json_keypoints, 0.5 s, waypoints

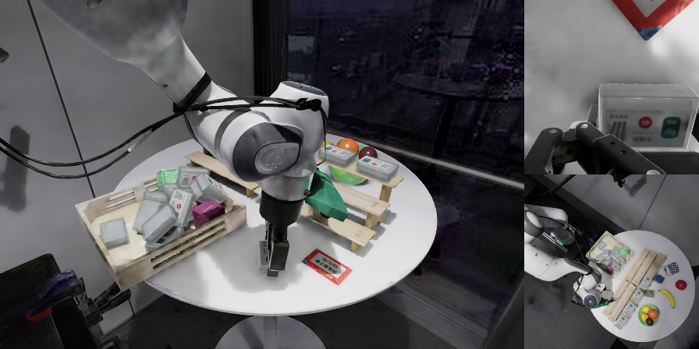R 510 -182 14, -9 9 -99, -66 -75 -1, 77. Camera 200 -490 453, 60 64 -49, 73 -69 -1
{"arm": {"points": [520.5, -192.5, 133.3, 541.7, -145.3, 14.7, 477.6, -217.8, 13.9]}}

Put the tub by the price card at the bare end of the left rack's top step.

{"arm": {"points": [551.5, -109.9, 238.8, 564.2, -80.3, 119.7, 524.3, -121.3, 119.0]}}
